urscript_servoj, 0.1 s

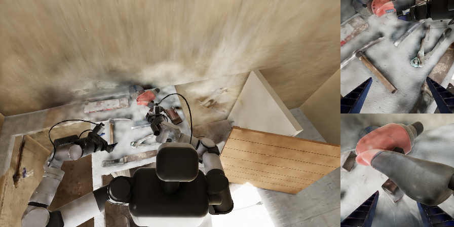R joints -70 -15 55 -81 -7 61 -15, 576 115 27, 84 31 -45, 23 -95 -22, 68. L joints 77 75 85 -130 133 47 128, 305 339 161, 61 -43 -66, -58 -82 0, 103. Camera -150 15 1124, 55 -2 -83, 0 -100 3
servoj([-1.2242, -0.2648, 0.9625, -1.4208, -0.1251, 1.0707, -0.2602]) # right
rq_move(87) # right
servoj([1.3511, 1.3109, 1.4870, -2.2669, 2.3138, 0.8153, 2.2291]) # left
rq_move(2) # left

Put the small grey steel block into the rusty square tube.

servoj([-1.2562, -0.2158, 0.9626, -1.2733, -0.1225, 0.9855, -0.2680]) # right
rq_move(95) # right
rq_move(0) # left
